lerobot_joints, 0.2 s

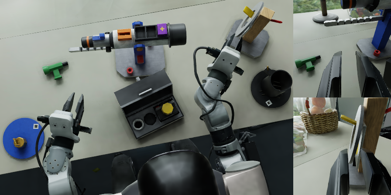R joints -12 -8 5 -13 10 17 -50, 349 -257 117, 77 -64 -2, -64 -77 0, 14. L joints 15 26 25 -45 -31 38 -26, 275 176 133, 91 -38 -17, -39 -92 -1, 16. Camera 77 42 933, 20 -4 -98, -21 -98 0
{"right_j1.pos": -12.5, "right_j2.pos": -7.8, "right_j3.pos": 5.4, "right_j4.pos": -12.9, "right_j5.pos": 9.6, "right_j6.pos": 16.8, "right_j7.pos": -49.6, "right_grip.pos": 17, "left_j1.pos": 14.8, "left_j2.pos": 26.1, "left_j3.pos": 24.8, "left_j4.pos": -45.5, "left_j5.pos": -31.4, "left_j6.pos": 38.5, "left_j7.pos": -26.4, "left_grip.pos": 19}

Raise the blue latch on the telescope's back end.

{"right_j1.pos": -2.1, "right_j2.pos": -10.0, "right_j3.pos": 10.0, "right_j4.pos": -26.2, "right_j5.pos": 10.2, "right_j6.pos": 20.2, "right_j7.pos": -46.4, "right_grip.pos": 17, "left_j1.pos": 3.5, "left_j2.pos": 20.9, "left_j3.pos": 13.6, "left_j4.pos": -47.1, "left_j5.pos": -26.4, "left_j6.pos": 42.6, "left_j7.pos": -13.0, "left_grip.pos": 27}
